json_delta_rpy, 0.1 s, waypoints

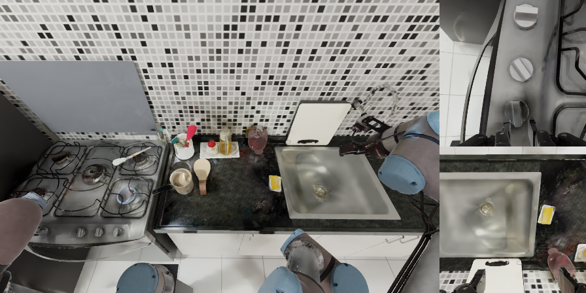R 373 -397 451, 45 0 -89, 0 100 1, 87. L 198 908 83, 24 0 -97, 97 9 24, 25. Camera -49 71 1006, 63 1 -78, 1 -100 0

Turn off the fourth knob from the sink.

{"left": {"position": {"x": -2.4, "y": 6.8, "z": -2.2}, "rotation": {"roll": -0.8, "pitch": 0.0, "yaw": 2.5}, "grip": 0.27}}
